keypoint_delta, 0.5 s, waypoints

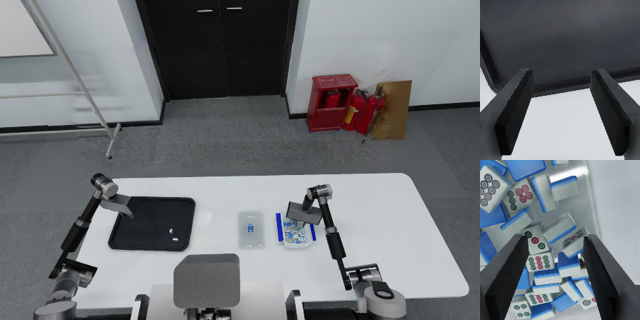R 269 1203 551, -1 100 0, 96 0 -27, 31. L -540 1064 541, 0 100 1, 97 0 -24, 32. Camera 1258, -2 78 63, 100 2 0

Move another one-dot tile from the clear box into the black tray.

R502506500505500473495500527 L496500500497499501506499499
